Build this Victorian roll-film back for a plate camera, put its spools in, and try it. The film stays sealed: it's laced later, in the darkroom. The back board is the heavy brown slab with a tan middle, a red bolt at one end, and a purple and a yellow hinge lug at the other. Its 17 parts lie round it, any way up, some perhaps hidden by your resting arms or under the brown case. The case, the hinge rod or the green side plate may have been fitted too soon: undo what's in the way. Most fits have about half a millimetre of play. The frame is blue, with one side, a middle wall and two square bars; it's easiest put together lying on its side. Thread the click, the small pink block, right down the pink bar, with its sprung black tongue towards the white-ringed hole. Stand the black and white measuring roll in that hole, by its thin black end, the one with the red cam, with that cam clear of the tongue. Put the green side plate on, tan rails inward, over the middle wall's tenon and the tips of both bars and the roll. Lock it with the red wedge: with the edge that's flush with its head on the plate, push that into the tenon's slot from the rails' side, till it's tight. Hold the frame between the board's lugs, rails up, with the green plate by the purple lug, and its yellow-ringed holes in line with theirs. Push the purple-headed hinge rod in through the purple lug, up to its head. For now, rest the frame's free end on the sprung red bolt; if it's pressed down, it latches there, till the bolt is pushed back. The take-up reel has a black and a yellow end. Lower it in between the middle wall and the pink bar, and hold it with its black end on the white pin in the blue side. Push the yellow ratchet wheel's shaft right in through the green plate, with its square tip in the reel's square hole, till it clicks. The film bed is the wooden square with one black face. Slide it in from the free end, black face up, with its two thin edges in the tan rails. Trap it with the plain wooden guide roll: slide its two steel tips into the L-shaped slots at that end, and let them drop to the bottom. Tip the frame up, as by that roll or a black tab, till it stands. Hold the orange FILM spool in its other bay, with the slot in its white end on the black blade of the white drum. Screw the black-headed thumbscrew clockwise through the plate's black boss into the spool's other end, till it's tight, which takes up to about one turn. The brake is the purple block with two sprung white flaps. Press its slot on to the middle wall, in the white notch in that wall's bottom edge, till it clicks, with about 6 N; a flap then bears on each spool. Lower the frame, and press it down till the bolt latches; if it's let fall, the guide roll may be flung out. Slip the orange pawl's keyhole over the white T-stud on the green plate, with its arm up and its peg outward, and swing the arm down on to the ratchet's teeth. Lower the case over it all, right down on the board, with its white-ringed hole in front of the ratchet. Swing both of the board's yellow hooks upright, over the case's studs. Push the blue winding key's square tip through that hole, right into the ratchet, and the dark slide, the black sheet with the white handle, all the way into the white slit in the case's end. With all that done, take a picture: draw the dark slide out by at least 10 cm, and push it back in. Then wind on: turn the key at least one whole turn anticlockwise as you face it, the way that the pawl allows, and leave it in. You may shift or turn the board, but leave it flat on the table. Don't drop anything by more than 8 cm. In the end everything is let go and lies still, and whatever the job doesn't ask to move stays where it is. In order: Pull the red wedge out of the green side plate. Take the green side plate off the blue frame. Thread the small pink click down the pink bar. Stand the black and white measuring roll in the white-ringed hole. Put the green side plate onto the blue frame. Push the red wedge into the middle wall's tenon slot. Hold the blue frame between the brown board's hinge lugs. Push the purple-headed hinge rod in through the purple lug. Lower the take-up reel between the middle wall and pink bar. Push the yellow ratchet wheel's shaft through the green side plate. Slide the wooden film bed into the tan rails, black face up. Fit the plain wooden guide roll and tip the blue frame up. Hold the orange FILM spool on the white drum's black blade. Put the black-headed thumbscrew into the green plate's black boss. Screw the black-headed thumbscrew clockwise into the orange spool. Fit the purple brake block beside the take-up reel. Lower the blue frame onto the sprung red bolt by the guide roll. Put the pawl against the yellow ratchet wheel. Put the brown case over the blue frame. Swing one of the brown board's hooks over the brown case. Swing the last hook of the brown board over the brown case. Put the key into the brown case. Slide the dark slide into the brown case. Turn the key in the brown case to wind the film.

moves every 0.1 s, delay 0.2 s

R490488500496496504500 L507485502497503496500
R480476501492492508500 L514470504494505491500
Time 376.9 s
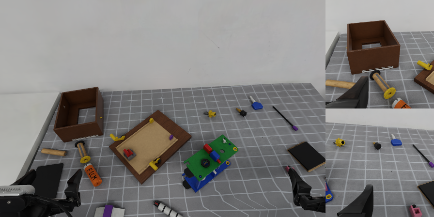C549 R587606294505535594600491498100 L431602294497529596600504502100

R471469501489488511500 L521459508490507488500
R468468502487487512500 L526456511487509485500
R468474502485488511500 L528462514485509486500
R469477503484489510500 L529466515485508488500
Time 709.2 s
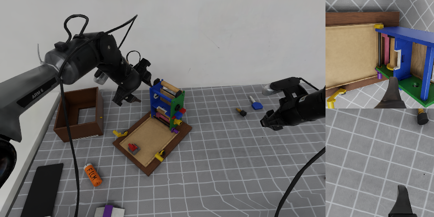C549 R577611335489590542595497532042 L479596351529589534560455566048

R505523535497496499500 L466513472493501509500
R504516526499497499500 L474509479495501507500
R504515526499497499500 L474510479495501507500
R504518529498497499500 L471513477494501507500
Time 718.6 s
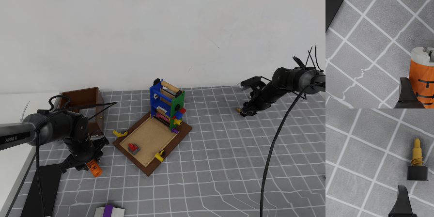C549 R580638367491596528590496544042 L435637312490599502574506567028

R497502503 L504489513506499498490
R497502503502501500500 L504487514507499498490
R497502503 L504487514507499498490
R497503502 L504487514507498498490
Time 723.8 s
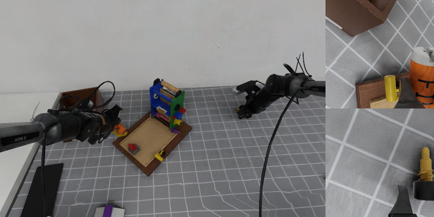C549 R579645369492595529590495543042 L451627346509581558565451558028

L507496508506501496490
L506496508506500496490
L506496508506500496490
L506496508506500497490
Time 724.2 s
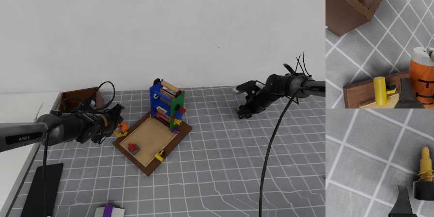C549 R579645369492595529590495543042 L453626348513577562564446555028

L506496508506500496490
L507496508506500496490
L508495508506500496490
L508494508506500496490
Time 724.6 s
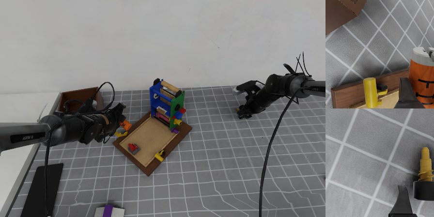C549 R579645369492595529590495543042 L456627349516574565561441552028

L505495507505500497490
L505495506505500496490
L506494506505501496490
L508494506506501495490
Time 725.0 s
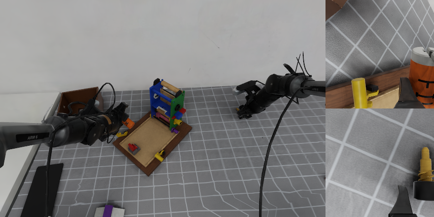C549 R579645369492595529590495543042 L458626351519571568560437549028

L509494506506501495490
L509494506506501495490
L509493506506501494490
L509493506506501494490
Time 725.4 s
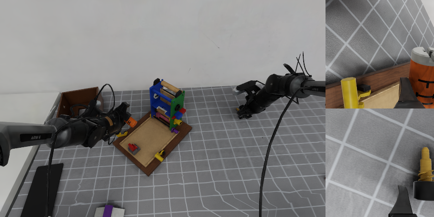C549 R579645369492595529590495543042 L460626352523567571557432546028

L508493505505501495490
L509493505505501495490
L509493504505501495490
L509493504505502494490
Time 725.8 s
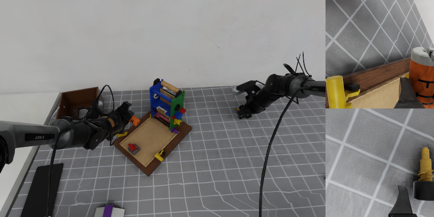C549 R579645369492595529590495543042 L463626353527563573554427543028

L509492504506502494490
L509492504506502494490
L509492504506502494490
L510492504505502494490
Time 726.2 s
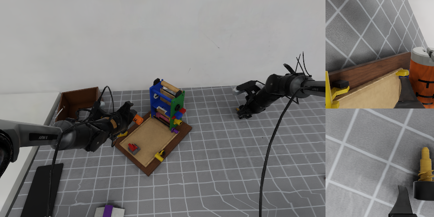C549 R579645369492595529590495543042 L466625354531558575551423539028

L508493503504501495490
L508493502504501495490
L508492502504502495490
L509491502505502494490
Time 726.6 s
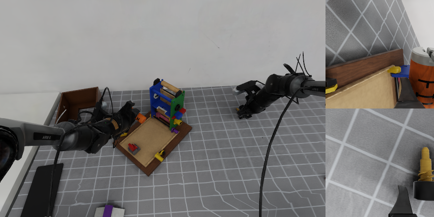C549 R579645369492595529590495543042 L469624355535554576547419536028

L510491502505502493490
L510491501505502493490
L509491501505502493490
L509491501505502494490
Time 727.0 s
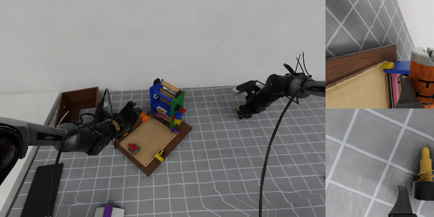C549 R579645369492595529590495543042 L472623355540550577543416532028

L507492501504502495490
L507492501504502495490
L508492500504502494490
L509491500504502493490
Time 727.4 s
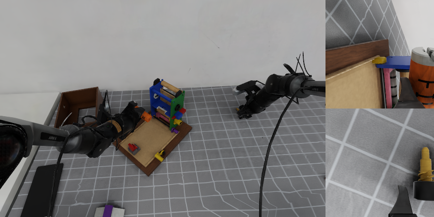C549 R579645369492595529590495543042 L474622355544545578539412529028

L509490499504502493490
L509490499504502493490
L509490499504502493490
L509491499505502493490
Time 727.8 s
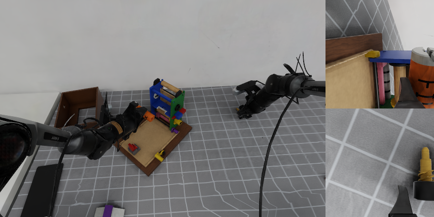C549 R579645369492595529590495543042 L477621354548541578534410526028

L506492500504502495490
L506491499504502495490
L506490499503502494490
L507490498503502493490
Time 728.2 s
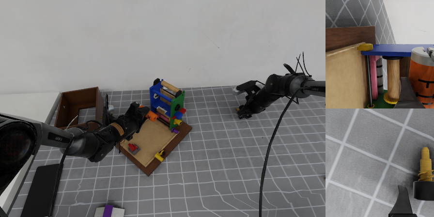C549 R579645369492595529590495543042 L480620354551536578529407524028

L508490498504503493490
L509490497504503493490
L509490497504503493490
L508490497504503493490
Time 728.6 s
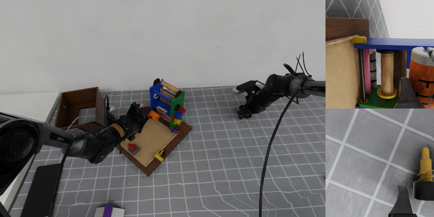C549 R579645369492595529590495543042 L482619353555531577524405521028

L508490499503502493490
L508490500503502494490
L509490501503502494490
L509490503503502494490
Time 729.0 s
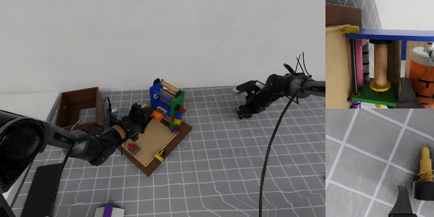C549 R579645369492595529590495543042 L485618352559526576518404519028

L509489504504502494490
L508489506504501496490
L508489509504501497490
L507490510504500498490
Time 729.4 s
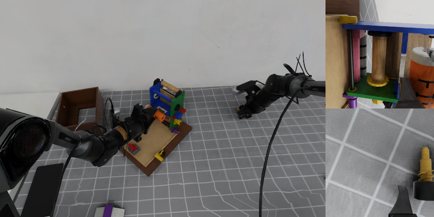C549 R579645369492595529590495543042 L487618351562524575514403519028

L506490511503500498490
L505491509503500498490
L502492508
L500493506
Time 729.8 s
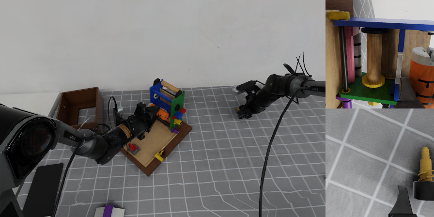C549 R579645369492595529590495543042 L490617353563522575513402517028

L500493505
L500492505
L500492505
L499493504
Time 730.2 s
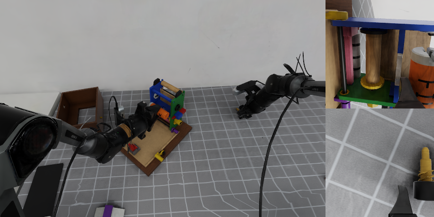C549 R579645369492595529590495543042 L490617354563522574513402517028

L499495503
L499496502
L499497501
L499497501
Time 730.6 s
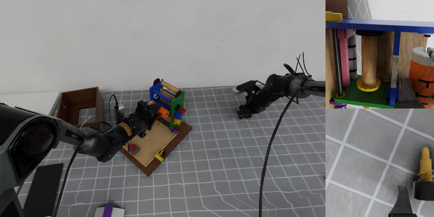C549 R579645369492595529590495543042 L491616354563521575513402516028

L499498501
L499498500
L499498500
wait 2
R500500500500500499460
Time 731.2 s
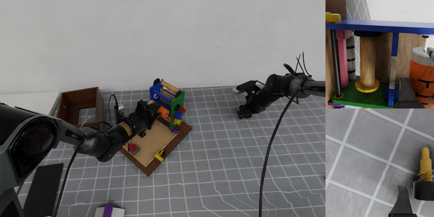C549 R579645369492595529590495543042 L491616355563520575512402516028

R500500500500500499460
R500500500500500499474
R501500500500499499479
R501500500500499499479
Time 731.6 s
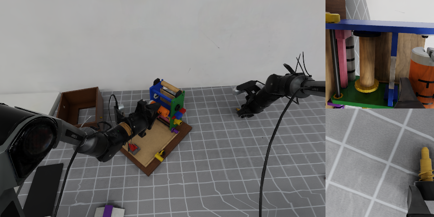C549 R579645369492595529591495542021 L491616355563520575512402516028

R501500500500499499479
hold
hold
hold
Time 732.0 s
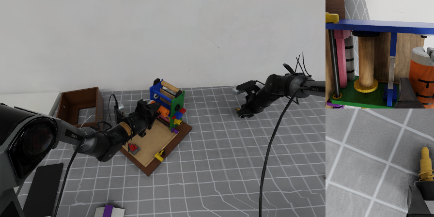C549 R579645369492595529590495542021 L491616355563520575512402516028

hold
R500492500
R500483500
R485472490504497497490
R471463481508494493490
R463467477511491492490
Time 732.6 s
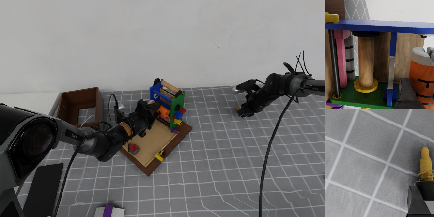C549 R579643369493595530590494543021 L491616355563520575512402516028

R463474478511491492490
R466479480511492493490
R480485487508496495490
R479486487508495495490
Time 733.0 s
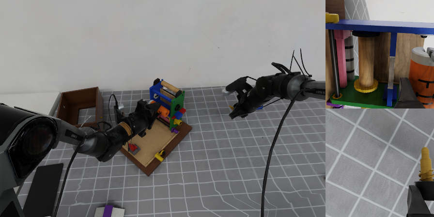C549 R567632362497592539584481551021 L491616355563520575512402516028

R475485485509494495490
R469484482510493494490
R465484481511492494490
R465483481512492494490
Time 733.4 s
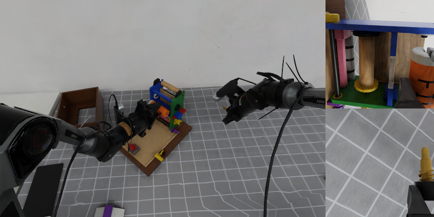C549 R559628358501588547578470555021 L491616355563520575512402516028

R468484482511493494490
R468484482511493494490
R469484481511493492490
R473485482511494492490
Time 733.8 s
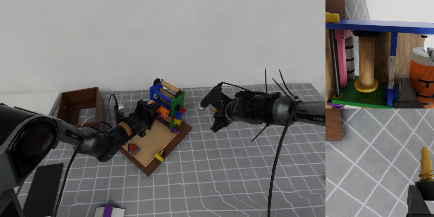C549 R546623352501581558569457559021 L491616355563520575512402516028

R474485483512495491490
R475486485512495492490
R477486488511496493490
R487490492508498495490
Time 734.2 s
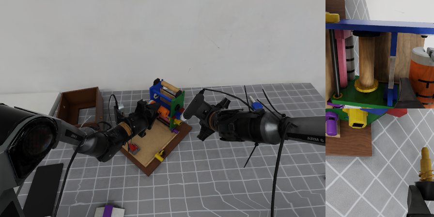C549 R533618347500573568558445560021 L491616355563520575512402516028

R491493497506499495490
R491496500505500496490
R491496502505500496490
R492496503505500497490
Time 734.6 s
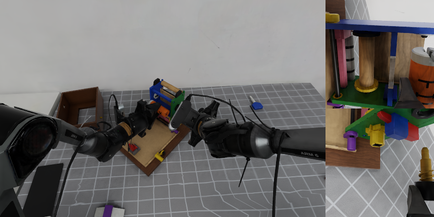C549 R525615344499568574552437558021 L491616355563520575512402516028

R495495503504500497490
R498496505503502498490
R499497507502502498490
R499497508501502499490
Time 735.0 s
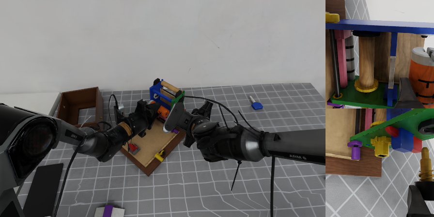C549 R521614344499565576549434557021 L491616355563520575512402516028

R499498507
R501499506501503499490
R503500504500503499490
R505500502500503498490
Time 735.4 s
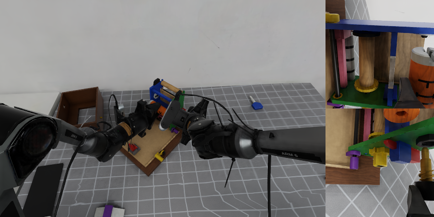C549 R518614346498564577548433557021 L491616355563520575512402516028

R506499501500503498490
R507499501500503499490
R507500501500503499490
R505500501
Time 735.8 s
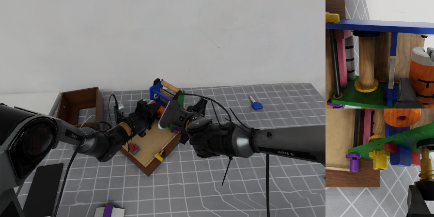C549 R518614347499564577548433557021 L491616355563520575512402516028

R504499500
R502500500
hold
hold
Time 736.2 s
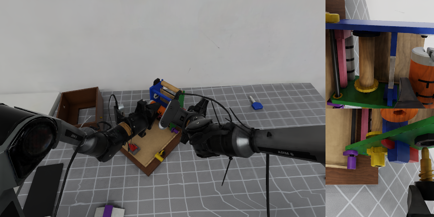C549 R519614347501564577548433556021 L491616355563520575512402516028

hold
L503500502
L505499505
L504499506
L506499508
L507502508
L507503508
L507505508
